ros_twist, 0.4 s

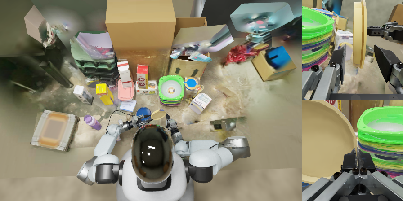R 386 -107 301, 92 29 -25, 30 -95 0, 1. L 359 10 303, 30 -95 -1, -92 -29 25, 39. Camera 10 -2 1609, 35 1 -94, -3 -100 -2

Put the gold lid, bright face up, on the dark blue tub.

right_twist: {linear: {x: 0.000, y: 0.001, z: 0.000}, angular: {x: 0.00, y: 0.00, z: 0.00}}
right_gripper: {position: 0.000}
left_twist: {linear: {x: -0.003, y: -0.003, z: -0.006}, angular: {x: 0.01, y: 0.01, z: 0.00}}
left_gripper: {position: 0.000}
